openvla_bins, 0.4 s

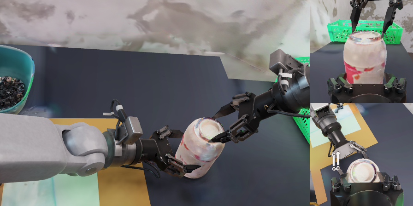R 134 58 798, -65 39 65, 23 -72 66, 69. L 94 118 865, 81 10 59, 31 77 -55, 85. Camera 780, 20 -62 -76

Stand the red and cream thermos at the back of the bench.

128 128 127 116 162 172 83 128 127 128 128 128 128 128
